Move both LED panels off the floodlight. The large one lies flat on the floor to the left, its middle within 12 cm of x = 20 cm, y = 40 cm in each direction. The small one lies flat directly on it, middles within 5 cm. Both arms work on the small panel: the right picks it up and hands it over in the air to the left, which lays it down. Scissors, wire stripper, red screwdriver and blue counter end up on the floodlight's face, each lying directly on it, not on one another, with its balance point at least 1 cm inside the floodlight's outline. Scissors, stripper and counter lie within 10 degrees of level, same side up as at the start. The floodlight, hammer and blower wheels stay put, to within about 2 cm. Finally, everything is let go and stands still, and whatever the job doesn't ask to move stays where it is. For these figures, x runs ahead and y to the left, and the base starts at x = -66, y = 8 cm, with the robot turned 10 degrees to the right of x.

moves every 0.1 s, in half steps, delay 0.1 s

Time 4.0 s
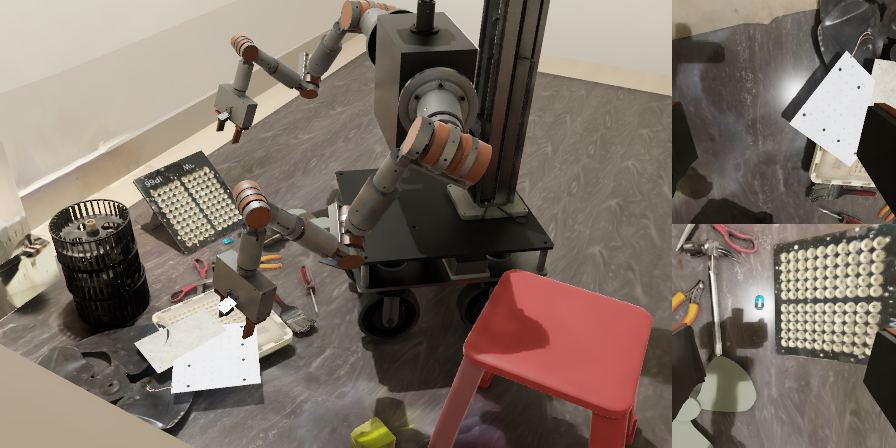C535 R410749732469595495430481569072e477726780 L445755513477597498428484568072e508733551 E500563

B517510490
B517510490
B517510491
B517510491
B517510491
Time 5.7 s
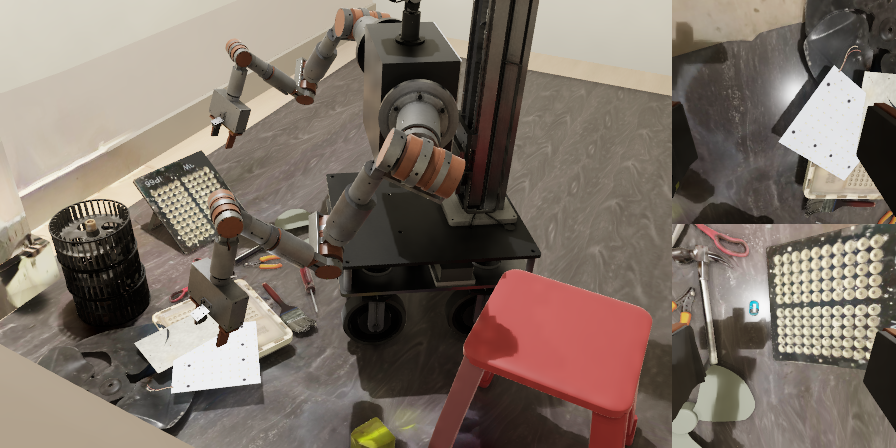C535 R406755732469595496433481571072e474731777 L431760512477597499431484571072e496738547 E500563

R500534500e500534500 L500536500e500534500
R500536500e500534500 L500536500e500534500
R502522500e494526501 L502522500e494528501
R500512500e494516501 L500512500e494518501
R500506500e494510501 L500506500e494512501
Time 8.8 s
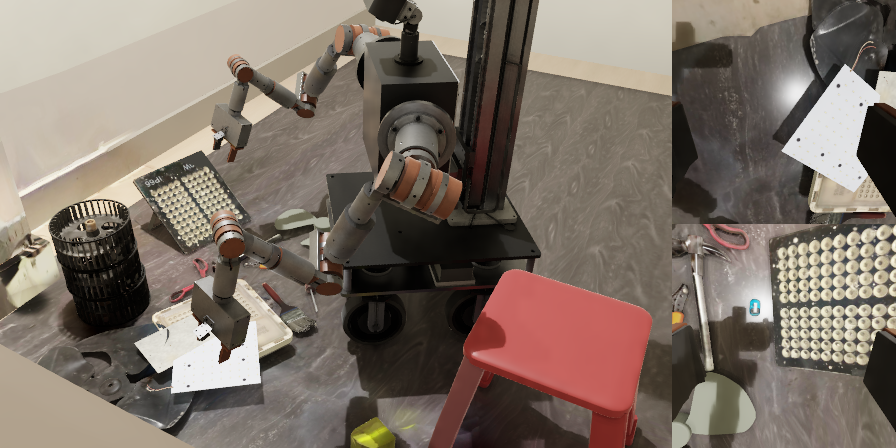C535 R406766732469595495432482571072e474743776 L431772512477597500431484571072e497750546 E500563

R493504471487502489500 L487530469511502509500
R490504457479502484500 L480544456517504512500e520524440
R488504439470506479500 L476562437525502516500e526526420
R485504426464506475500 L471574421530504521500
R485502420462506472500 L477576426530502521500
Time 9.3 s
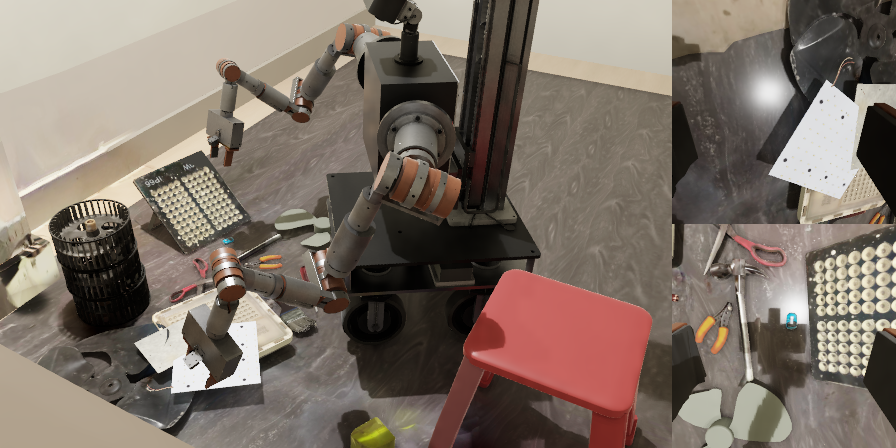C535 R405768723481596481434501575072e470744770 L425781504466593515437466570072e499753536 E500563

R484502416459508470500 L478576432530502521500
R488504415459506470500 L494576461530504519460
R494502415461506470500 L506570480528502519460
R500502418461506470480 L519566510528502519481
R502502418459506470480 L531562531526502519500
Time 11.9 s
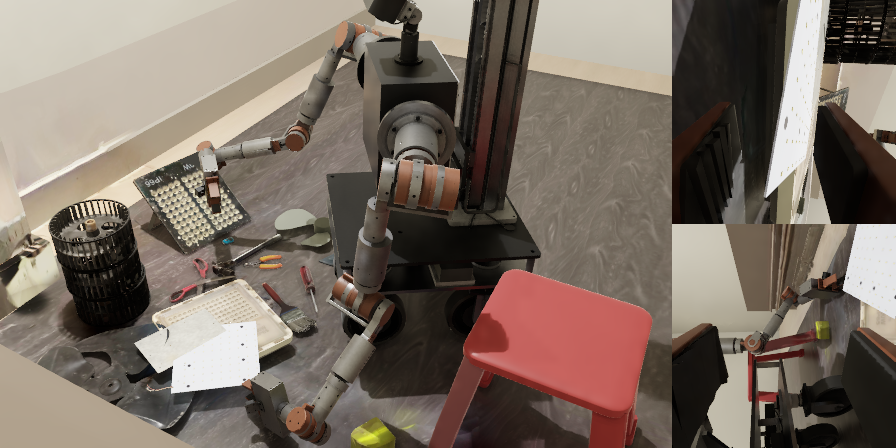C535 R411769659526515405496599514052e468748724 L442835541434529570480404521032e525761534 E500563

L469512533
L475508526
L489504515
L498502504
hold
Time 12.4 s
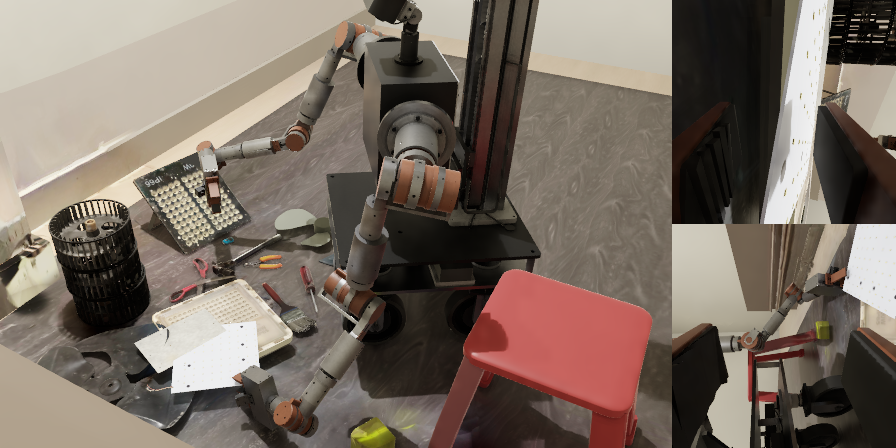C535 R411769659526515405496599514052e468748724 L436838548435529570480404521032e520760535 E500563

hold
hold
hold
L500498500502500502468
L500494500504500504468
L500492498505500507490
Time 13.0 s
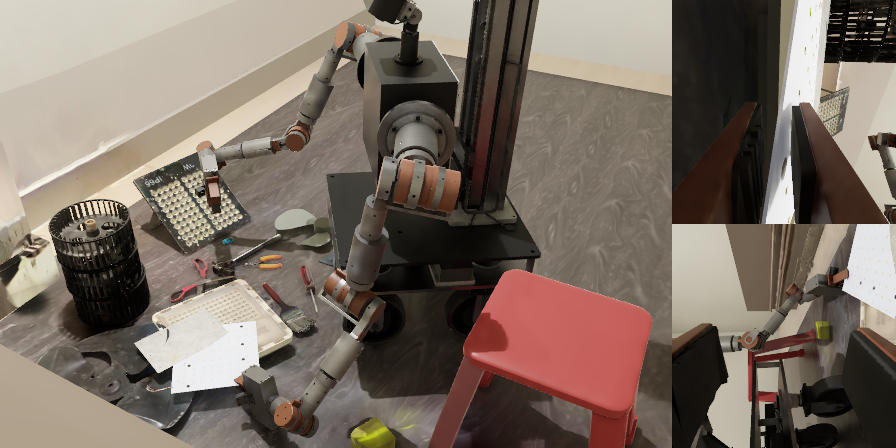C535 R411769659526515405496599514052e468748724 L435837548435527570483404521010e519760534 E500563

L502486500513500507492
L502486496509500507493
L500490496509498507494
L498488498509500507495
L496484498507500507500
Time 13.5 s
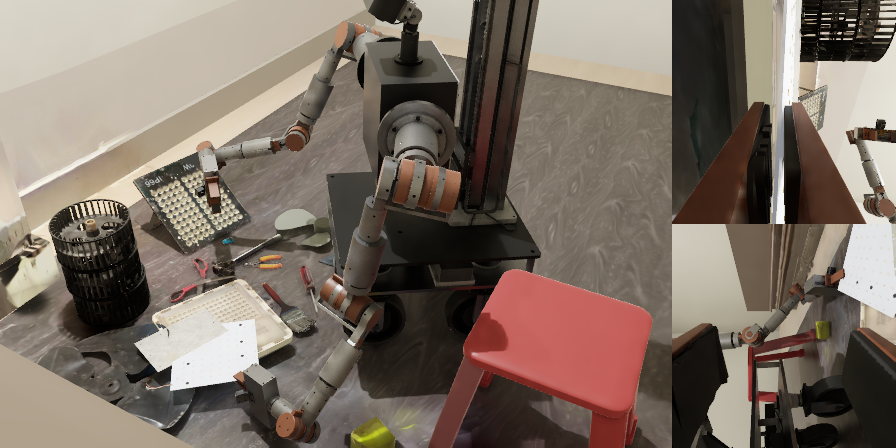C535 R411769659526514405496599514052e468748724 L436833548433517572489401513005e518760530 E500563

L494480501506500505500
L492474503504500502500
L494466501507500507498
L498460504511500511498
L499456506513502511498
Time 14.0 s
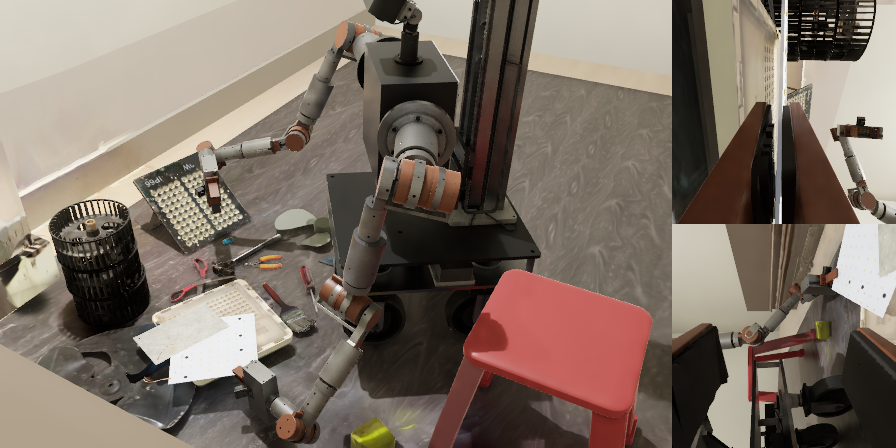C535 R411769659526514405496599514052e468748724 L435827548433509573493400507003e517760529 E500563

L499454506513506511498
L503456514509514507498
L506458521506520505498
L508460525504522504498
L508460525504524502498
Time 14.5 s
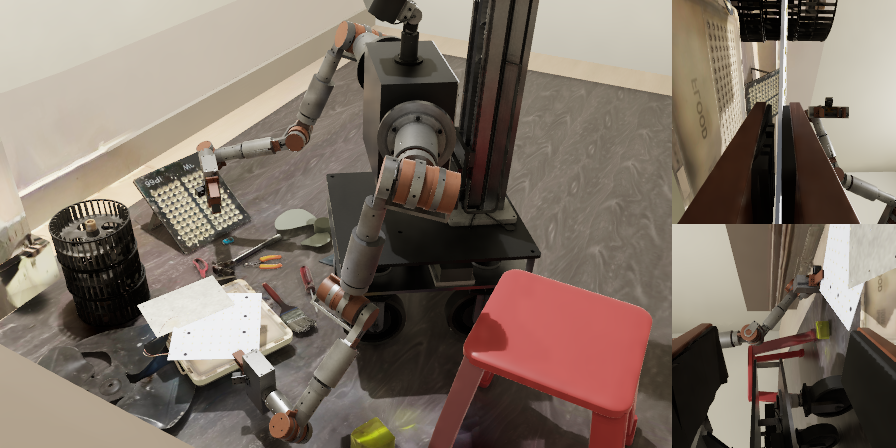C535 R411769659526514405496599514052e468748724 L436814552442496581502400496003e515759529 E500563

L508460525504524502498
L508460525504524504498
L506458525504524504498
L506458525504524502498
L508460525504524502498
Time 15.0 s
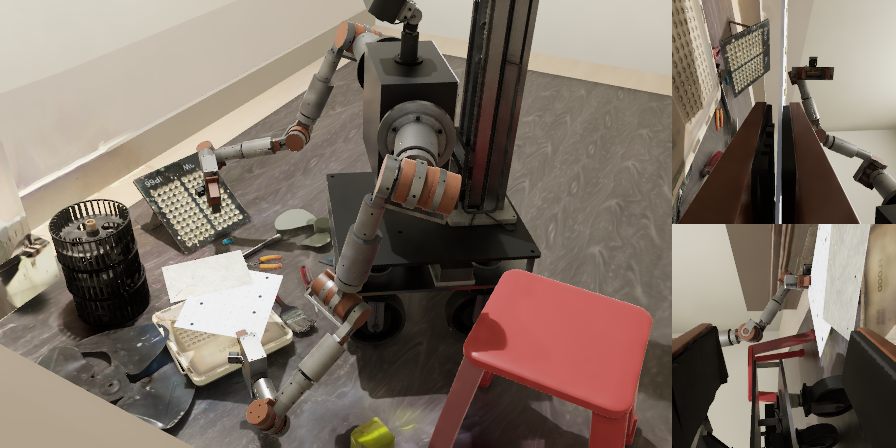C535 R411769659526514405496599514052e468748724 L439802559463491592503400492003e511758529 E500563

L508460525504524504498
L506460525504522504498
L506460523504522502498
L504468518504518502498
L502474516502514502498
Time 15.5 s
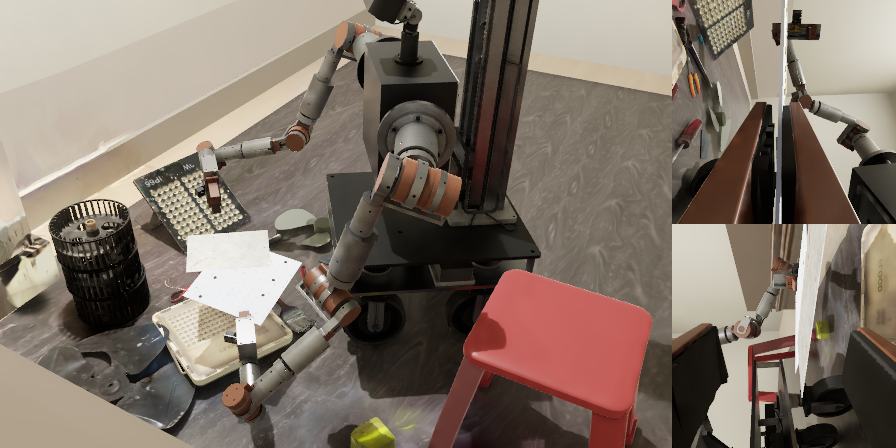C535 R411769659526514405496599514052e468748724 L441791565484487598503401487003e505756529 E500563

L503482510502510502498
L501490508502506502498
L500496502
hold
hold
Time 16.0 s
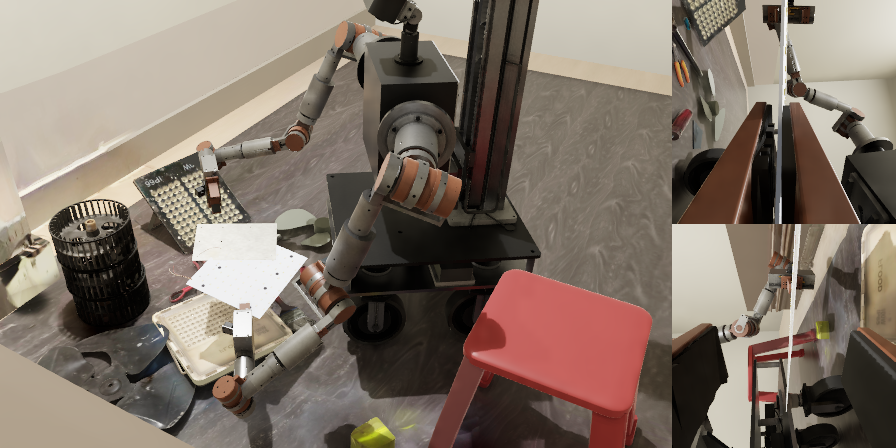C535 R411769659526514405496599514052e468748724 L441788567491486599503401486003e502755529 E500563

hold
R503504488
R506506478
R512510455
R518516433
R521514430500498500486
R518514433500498500486
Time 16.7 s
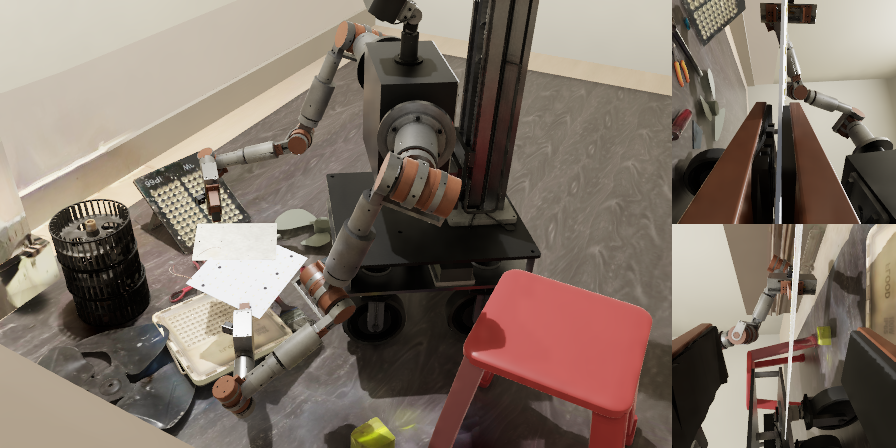C535 R413771648525514404496599514047e470748719 L441788567491486599503401486003e502755529 E500563

R518510441
R517508447
R512506459
R509504471
R505502484
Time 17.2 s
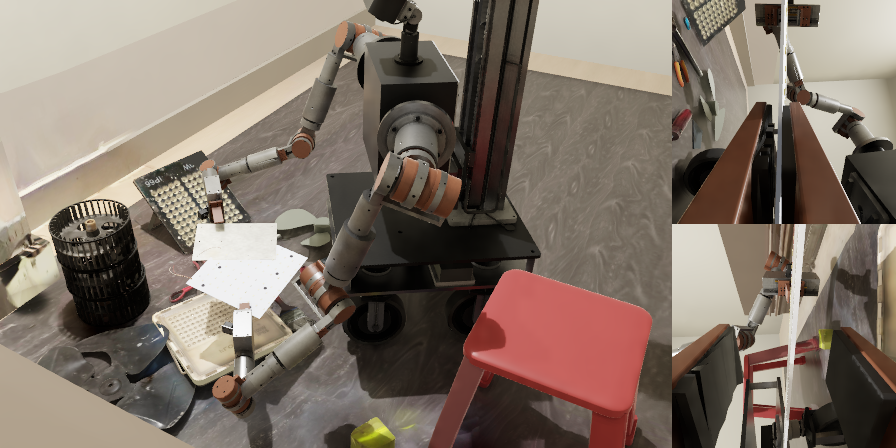C535 R417774635525514404496599514038e473748712 L441788567491486599503401486003e502755529 E500563

R502500496
hold
hold
R500500500500500500462
R500498500500500500462
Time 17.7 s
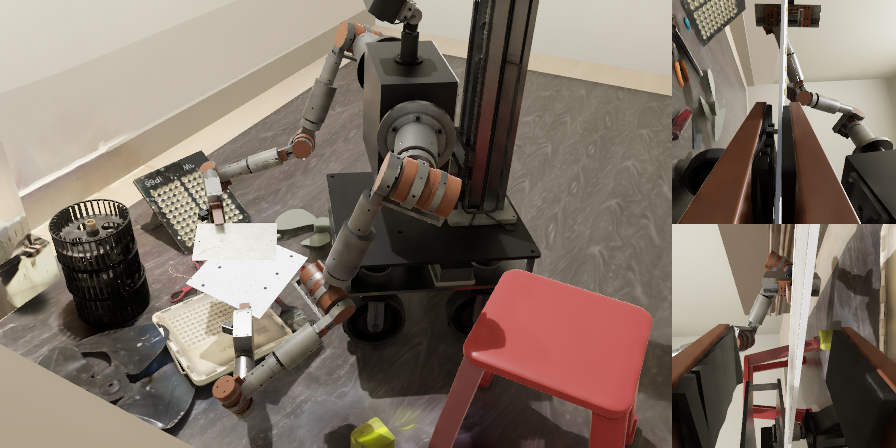C535 R417774633525514404496599514027e474748711 L441788567491486599503401486003e502755529 E500563

R500498500500500500485
R500498500
R500496500
R500496500
R500478500
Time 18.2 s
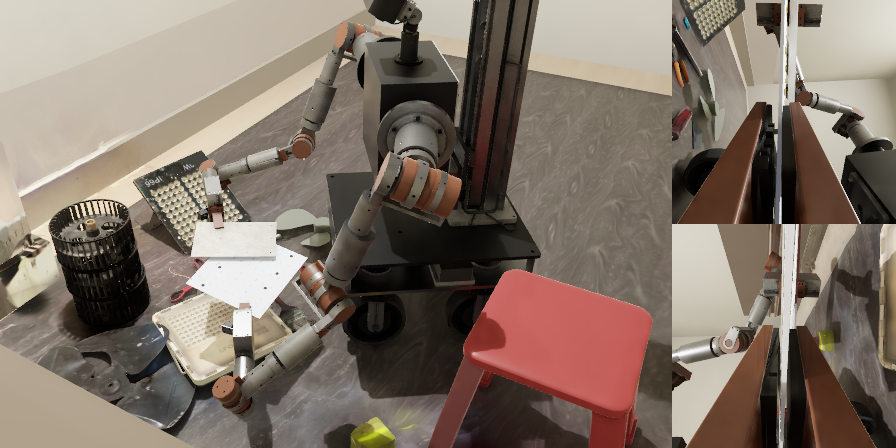C535 R417773633525515404496599514003e474748710 L441788567491486599503401486003e502755529 E500563

R500458500
R500460498
R500468498
R500486500
hold
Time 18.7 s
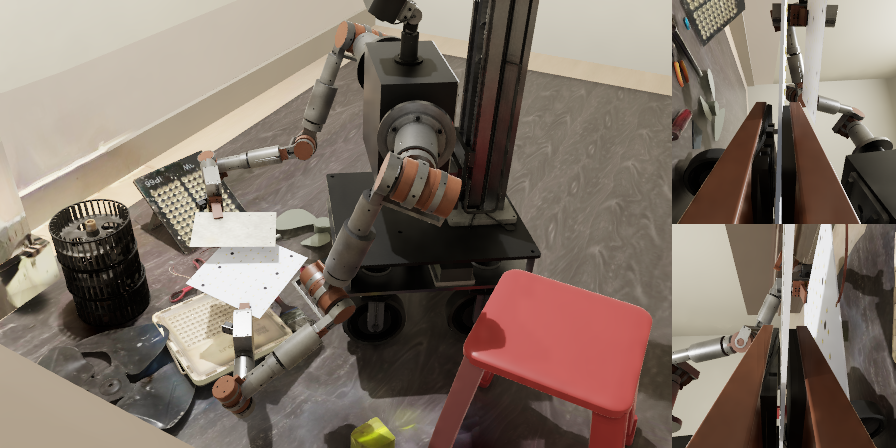C535 R417764633526515404495599514003e475748709 L441788567491486599503401486003e502755529 E500563

hold
hold
L503502490498498498498
L508504481496494498498
R498500496 L514508459490488495498
R495498491502502498498 L520512440487482493498
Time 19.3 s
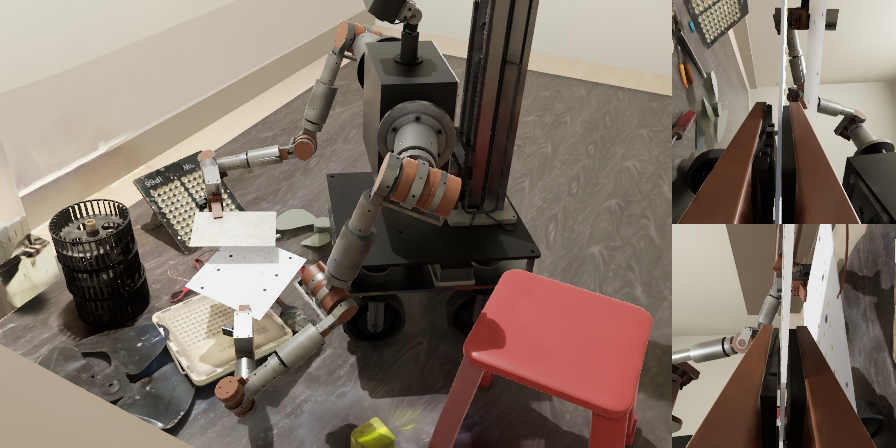C535 R417764633526515404496599514003e475748709 L442788564488488599503401489003e505756530 E500563

R490496481502504498498 L526518418483476490498
R487496471502506498498 L533520403479472488498
R485494464505506494498 L536520395477468488498
R484492460507506495498 L536520393477468486498
R480490458506508497498e495494491 L536520393477468486498
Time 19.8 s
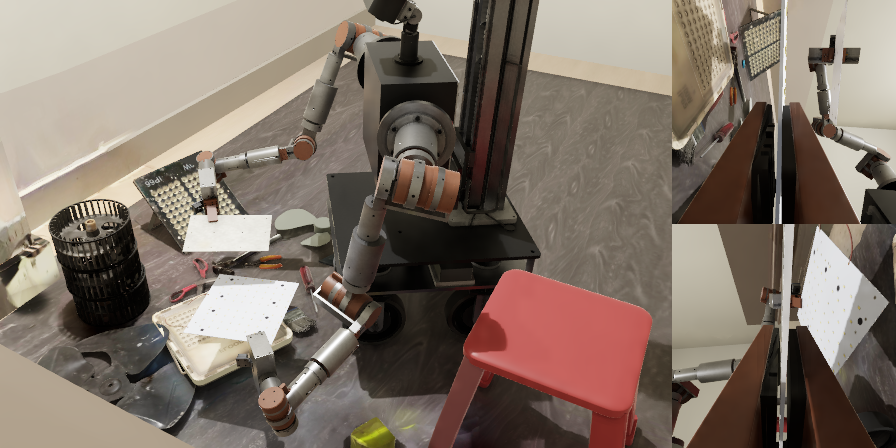C535 R414764627521518404500598518003e475746705 L450792540463509592493400507003e518760531 E500563

R482490456504508496498e495494493 L534520391475468488498
R484494458505506494498 L536520391475468486498
R482494460507508495498 L536520391477468486498
R482490458506508497498 L536520393477470488498e540506480
R482490458504508496498 L536520395479472488498
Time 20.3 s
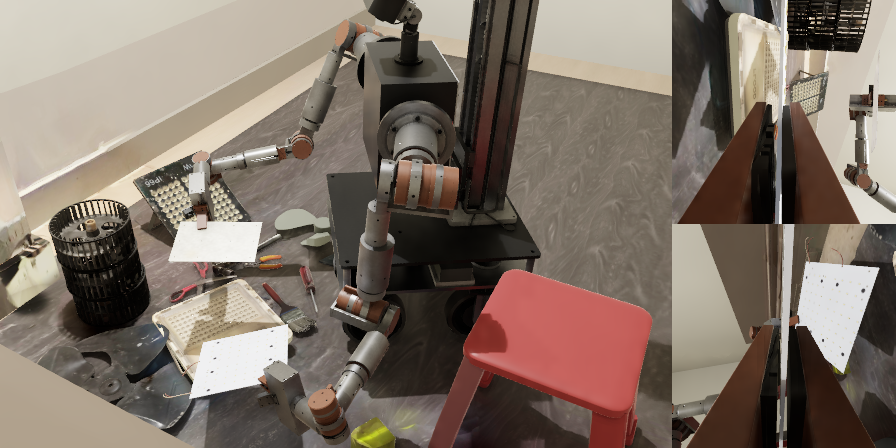C535 R408762615514522404506597523003e473743701 L459797510440534573475406524003e529762528 E500563

R480490458505508494498e489488493 L530532418483478490498
R482492458507506495498e484488497 L522544440487482493498
R484492458506506497498 L513560469494490495498
R482490458504508496498 L505572490
R485492464504506496498 L502558498
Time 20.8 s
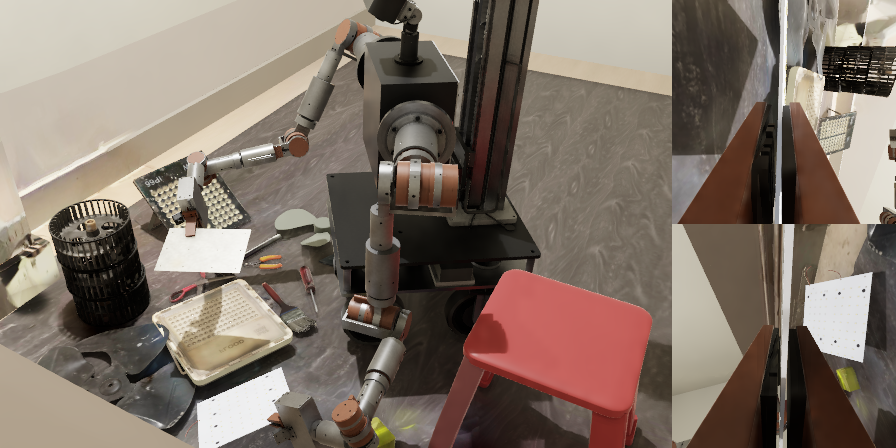C535 R403760605509527404512595528003e471739698 L465807493432546557465411530003e536762525 E500563

R488492473504504496498 L502540500
R493496485e489498511 L500528500500500500540
R500498496e492506519 L500518500500500498540
L504522496497500494535
L507530495491500491513
